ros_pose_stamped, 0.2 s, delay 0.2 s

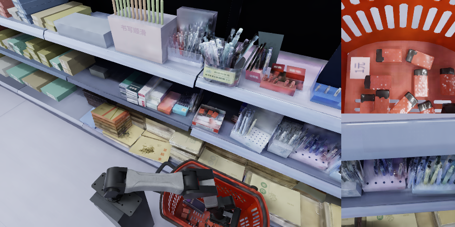R 341 -313 811, 76 -3 -65, -2 -100 2, 73. L 248 -70 155, 3 -46 -89, -100 -7 0, 33. Camera -102 -9 1287, 57 37 -73, 53 -85 -1
right_pose: {position: {x: 0.3409, y: -0.3129, z: 0.8112}, orientation: {x: 0.907, y: -0.006, z: 0.420, w: 0.012}}
right_gripper: {position: 0.0733}
left_pose: {position: {x: 0.2481, y: -0.0699, z: 0.1554}, orientation: {x: 0.709, y: -0.663, z: 0.176, w: 0.163}}
left_gripper: {position: 0.0330}

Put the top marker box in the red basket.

right_pose: {position: {x: 0.3409, y: -0.3129, z: 0.8112}, orientation: {x: 0.907, y: -0.007, z: 0.420, w: 0.012}}
left_pose: {position: {x: 0.2495, y: -0.0692, z: 0.1685}, orientation: {x: 0.710, y: -0.659, z: 0.184, w: 0.167}}
left_gripper: {position: 0.0328}
